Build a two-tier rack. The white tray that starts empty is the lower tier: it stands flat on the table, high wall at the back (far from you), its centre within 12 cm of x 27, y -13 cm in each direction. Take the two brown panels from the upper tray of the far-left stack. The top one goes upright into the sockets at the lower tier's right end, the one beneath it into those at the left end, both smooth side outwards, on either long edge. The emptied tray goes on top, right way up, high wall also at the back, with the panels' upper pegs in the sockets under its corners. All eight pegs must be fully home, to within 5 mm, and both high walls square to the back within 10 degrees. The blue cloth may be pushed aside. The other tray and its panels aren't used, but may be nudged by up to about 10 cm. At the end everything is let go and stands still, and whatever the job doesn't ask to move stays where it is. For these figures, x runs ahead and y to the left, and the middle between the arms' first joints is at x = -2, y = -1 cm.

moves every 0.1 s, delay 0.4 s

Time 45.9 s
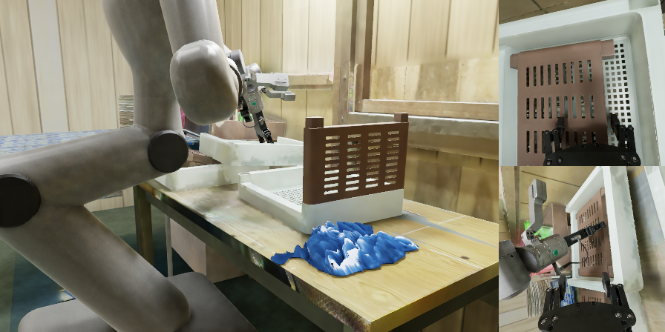C512 R499517553520545587514587452055e484500415 L516552598527590535540522411071e444449614

L496508502503500502500
L497505501
L497503501
L498502501
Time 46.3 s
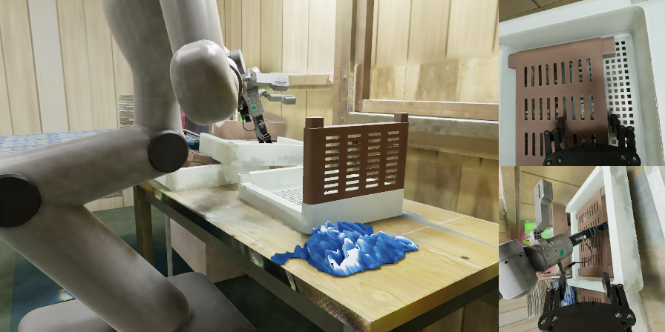C512 R499516553520545587514587452055e485500415 L515554598526589537539525412071e446450613

L498502501
L498502501
L498501501
hold
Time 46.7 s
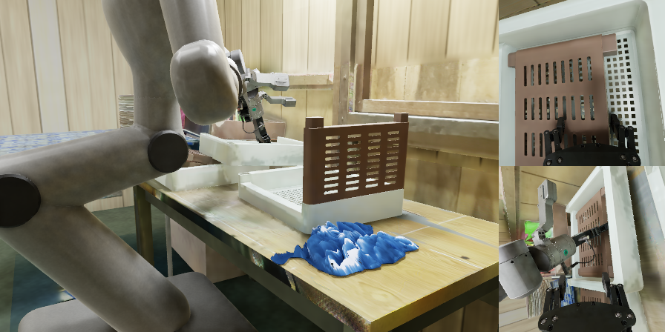C512 R499516553520545587514587452055e485500415 L515556598525589539539527412071e447451612

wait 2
L498500502
L497500505
L497500506
L496500507
L495500508
L495500509
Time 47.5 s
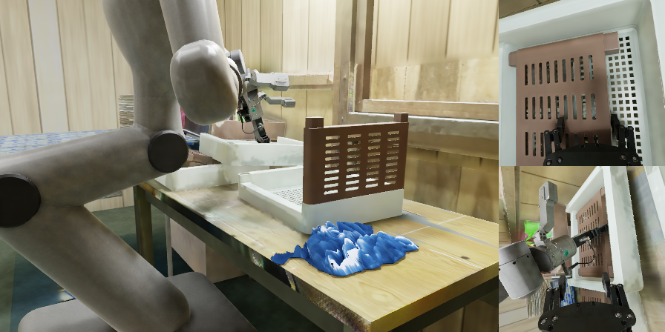C512 R499516553520545587514587452055e485500415 L514556599525589539539528412071e447451612

L495500509
L495500509
L495500509
L495499509
